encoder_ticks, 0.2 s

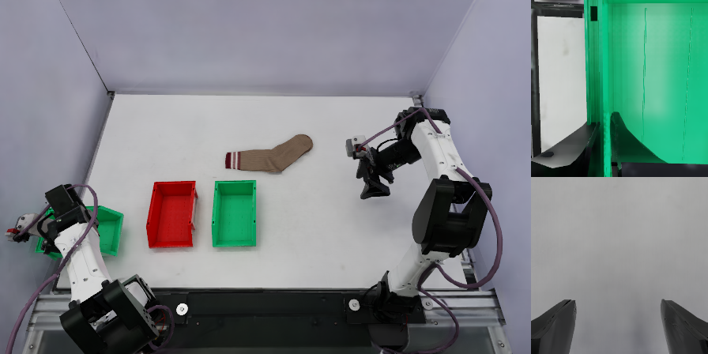R joints -6 101 87 -86 -40 -99, 293 -257 145, -6 66 -75, 100 1 -7, 62. L joints 35 57 38 -45 -31 -49, 130 483 90, 1 63 -77, 100 4 4, 3. Camera -177 12 946, 52 -1 -85, -1 -100 1
1975,3200,3033,1069,1593,917,62,2451,2698,2482,1536,1696,1492,3

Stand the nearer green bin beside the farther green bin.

1976,3201,3032,1071,1595,916,62,2394,2683,2532,1456,1698,1464,0
